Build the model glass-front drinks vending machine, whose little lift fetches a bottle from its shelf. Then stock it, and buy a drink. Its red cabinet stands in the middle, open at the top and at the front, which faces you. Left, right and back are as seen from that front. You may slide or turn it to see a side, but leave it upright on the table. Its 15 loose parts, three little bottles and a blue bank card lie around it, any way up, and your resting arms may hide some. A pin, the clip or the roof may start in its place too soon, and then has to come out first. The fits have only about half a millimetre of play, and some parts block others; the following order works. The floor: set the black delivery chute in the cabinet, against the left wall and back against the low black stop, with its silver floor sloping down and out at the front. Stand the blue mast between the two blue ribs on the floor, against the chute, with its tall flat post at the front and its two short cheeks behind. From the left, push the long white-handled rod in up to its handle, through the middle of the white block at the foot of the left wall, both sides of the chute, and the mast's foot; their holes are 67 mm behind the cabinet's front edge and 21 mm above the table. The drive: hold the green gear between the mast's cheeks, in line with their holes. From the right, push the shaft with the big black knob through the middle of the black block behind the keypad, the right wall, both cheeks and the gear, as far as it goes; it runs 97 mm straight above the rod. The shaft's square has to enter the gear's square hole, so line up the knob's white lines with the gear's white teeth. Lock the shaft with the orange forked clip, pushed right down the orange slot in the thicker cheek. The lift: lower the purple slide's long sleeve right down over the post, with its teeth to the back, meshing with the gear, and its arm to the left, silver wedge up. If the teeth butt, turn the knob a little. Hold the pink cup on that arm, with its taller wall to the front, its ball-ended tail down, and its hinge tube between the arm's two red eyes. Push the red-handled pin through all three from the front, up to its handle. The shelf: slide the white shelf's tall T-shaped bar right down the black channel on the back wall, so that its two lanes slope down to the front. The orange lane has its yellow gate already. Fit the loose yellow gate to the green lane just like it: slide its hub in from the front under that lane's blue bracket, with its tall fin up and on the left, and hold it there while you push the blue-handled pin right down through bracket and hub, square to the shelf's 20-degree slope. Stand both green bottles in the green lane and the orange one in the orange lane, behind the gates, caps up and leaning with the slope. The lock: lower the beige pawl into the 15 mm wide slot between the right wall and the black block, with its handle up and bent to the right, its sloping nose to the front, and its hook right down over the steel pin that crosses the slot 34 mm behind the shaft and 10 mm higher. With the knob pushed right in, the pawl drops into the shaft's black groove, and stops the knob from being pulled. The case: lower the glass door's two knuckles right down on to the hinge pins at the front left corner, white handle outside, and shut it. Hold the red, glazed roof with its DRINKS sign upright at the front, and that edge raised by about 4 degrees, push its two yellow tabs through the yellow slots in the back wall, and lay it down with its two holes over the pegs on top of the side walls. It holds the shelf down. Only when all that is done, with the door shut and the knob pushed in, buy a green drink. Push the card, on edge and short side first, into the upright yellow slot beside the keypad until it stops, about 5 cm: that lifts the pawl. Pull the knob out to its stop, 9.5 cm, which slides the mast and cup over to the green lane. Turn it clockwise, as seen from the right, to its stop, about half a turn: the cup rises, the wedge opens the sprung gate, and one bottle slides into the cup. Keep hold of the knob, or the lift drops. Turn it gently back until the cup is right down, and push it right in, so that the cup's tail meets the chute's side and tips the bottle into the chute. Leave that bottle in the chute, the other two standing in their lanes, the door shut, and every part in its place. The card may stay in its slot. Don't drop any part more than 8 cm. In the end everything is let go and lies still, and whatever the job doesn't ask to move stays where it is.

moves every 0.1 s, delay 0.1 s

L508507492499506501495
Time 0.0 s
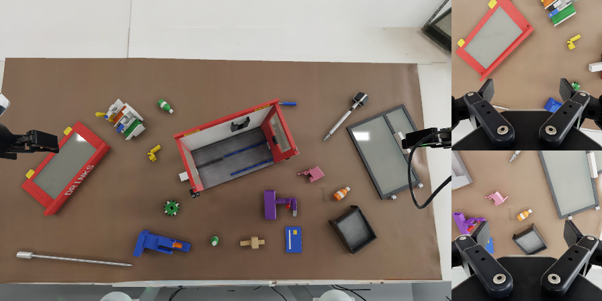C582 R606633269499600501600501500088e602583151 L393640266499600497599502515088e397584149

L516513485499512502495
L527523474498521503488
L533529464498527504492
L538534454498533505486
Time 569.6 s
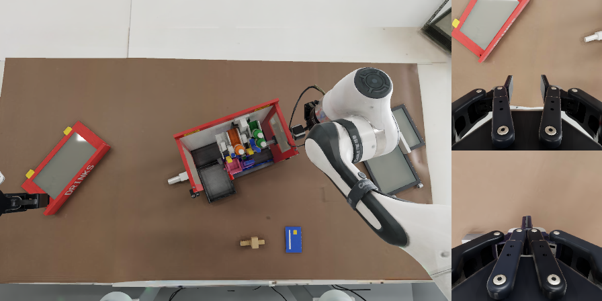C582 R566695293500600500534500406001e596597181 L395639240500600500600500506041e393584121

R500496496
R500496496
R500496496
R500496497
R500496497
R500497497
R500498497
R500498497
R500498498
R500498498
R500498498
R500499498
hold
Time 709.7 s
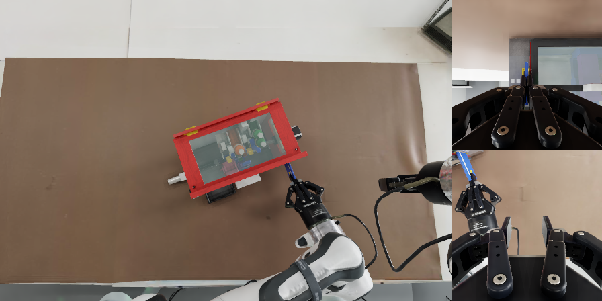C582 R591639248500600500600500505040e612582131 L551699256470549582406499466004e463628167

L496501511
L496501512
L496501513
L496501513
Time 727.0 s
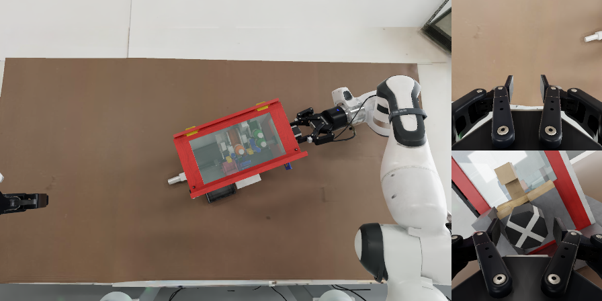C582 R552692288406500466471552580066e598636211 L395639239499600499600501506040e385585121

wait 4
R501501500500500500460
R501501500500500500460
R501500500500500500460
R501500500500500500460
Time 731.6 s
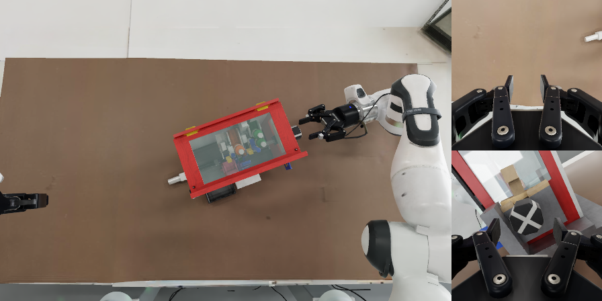C582 R561692291405500469474550582066e604639211 L395639239499600499600501506040e385585121

R510502503497497500500
R512501503497497500500
R513500503498497500500
R513500503498497501500
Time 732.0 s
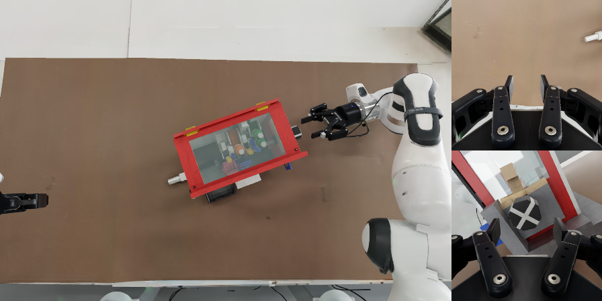C582 R564693292405501469474551582066e605641212 L395639239499600499600501506040e385585121

R511500503498497501500
R507500501497497501500
R504501500497497501500
R502500500497497500500
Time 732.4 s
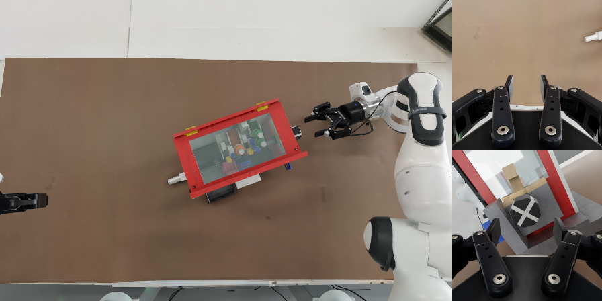C582 R566693293405500469473550582066e607643212 L395639239499600499600501506040e385585121

R502500500497497500500
R502499500497497500500
R503500499498498501500
R503500499498498501500
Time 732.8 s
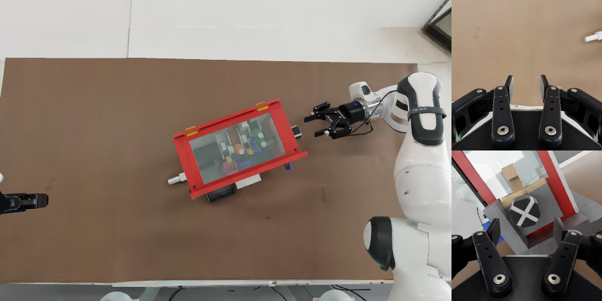C582 R566693293405501468473551582066e608643212 L395639239499600499600501506040e385585121

R503501499498498501500
R503501499498498501500
R503501499498498501500
R503500499498498501500
R503500499498498501500
R502500500498498501500
R502500500498498500500
hold
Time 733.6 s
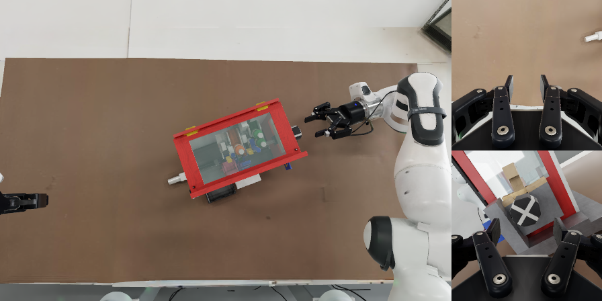C582 R566693293405500468473551582066e608643212 L395639239499600499600501506040e385585121

hold
hold
hold
hold
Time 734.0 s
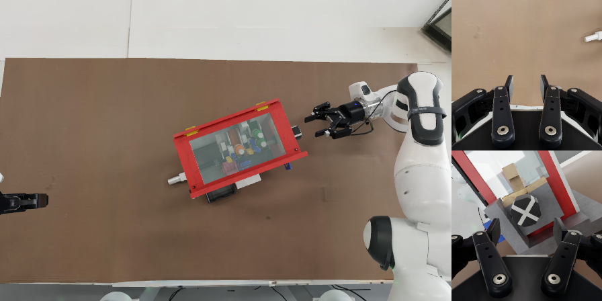C582 R566693293405500468472551581066e608644213 L395639239499600499600501506040e385585121

hold
hold
hold
hold
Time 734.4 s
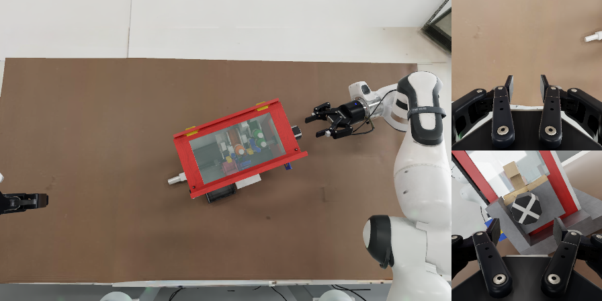C582 R567693293406500466471552580066e609645213 L395639239499600499600501506040e385585121

R499498501
R499498501
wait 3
R503492494498505495500
R506484488496509488500
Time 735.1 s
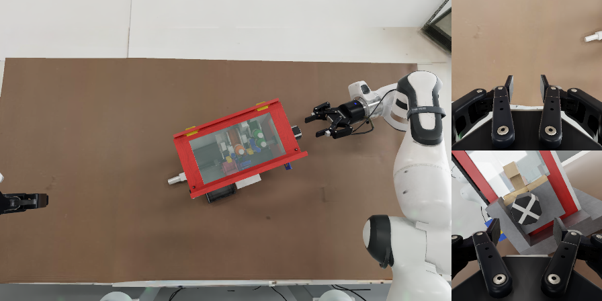C582 R567693293406500466471552580066e608644213 L395639239499600499600501506040e385585121

R510474479493515479493
R511464471492519471493
R511452460490524466489
R511445451489527463500
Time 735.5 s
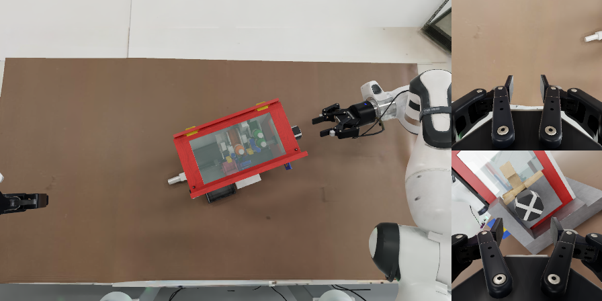C582 R571689292405518475491561578059e603629206 L395639239499600499600501506040e385585121

R512444442489529463493
R513446437489529464500
R513451434489528465494
R513454435490527467500
